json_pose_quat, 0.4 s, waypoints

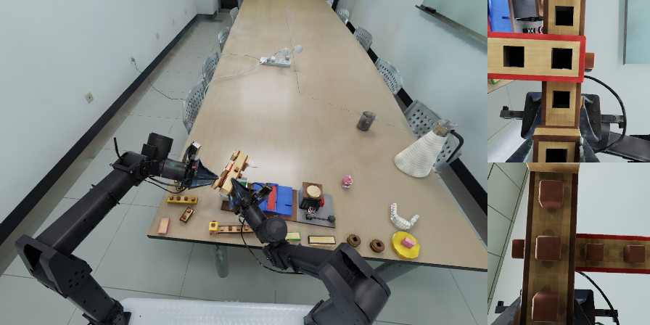R 333 -33 282, 71 60 37, 15 38 -91, 31. L 333 22 304, 4 -93 -37, -16 -37 91, 31. Camera -64 -69 820, 67 0 -74, 2 -100 2
{"right": {"position": [0.333, -0.033, 0.282], "rotation": [0.779, -0.484, 0.287, -0.277], "gripper": 0.031}, "left": {"position": [0.333, 0.022, 0.304], "rotation": [0.557, 0.826, -0.056, 0.061], "gripper": 0.031}}

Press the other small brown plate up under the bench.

{"right": {"position": [0.332, -0.032, 0.282], "rotation": [0.778, -0.486, 0.284, -0.279], "gripper": 0.000}, "left": {"position": [0.335, 0.020, 0.302], "rotation": [0.559, 0.825, -0.055, 0.059], "gripper": 0.000}}
